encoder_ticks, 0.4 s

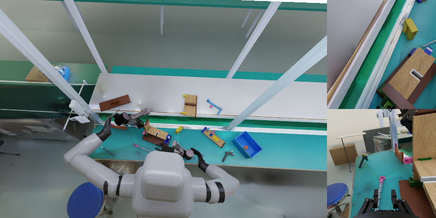R joints 9 42 -60 -94 39 -20 30, 279 54 94, 20 98 -5, 97 -20 -15, 26. L joints -63 64 70 -107 -43 52 -38, 433 182 171, 25 -42 -87, -89 -46 -3, 14. Camera 12 8 1196, 49 1 -87, 6 -100 2
2156,2523,1367,980,2490,1824,2384,26,1329,2773,2842,835,1555,2645,1613,14

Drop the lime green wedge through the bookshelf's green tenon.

2156,2523,1367,980,2490,1824,2384,27,1339,2768,2842,834,1552,2643,1625,0
